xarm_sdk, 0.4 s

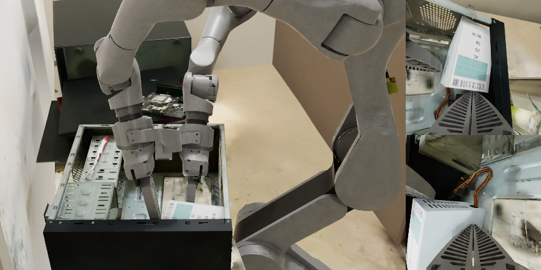R 182 211 71, -3 68 -74, 20 -72 -67, 0. L 235 287 137, -29 40 -87, -15 88 45, 0. Base. Camera -7 1151 978, 13 -82 -56, -99 -16 0
right.set_servo_cartesian([181.8, 210.7, 70.5, -137.8, -6.7, 9.7])
right.set_gripper_position(0)
left.set_servo_cartesian([235.5, 287.5, 136.5, 152.6, -11.0, -164.4])
left.set_gripper_position(0)
base.move(0.0, 0.0, 0.0)

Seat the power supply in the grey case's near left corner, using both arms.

right.set_servo_cartesian([177.3, 209.1, 67.3, -137.9, -6.5, 10.1])
left.set_servo_cartesian([235.2, 288.2, 136.1, 152.7, -11.1, -164.3])
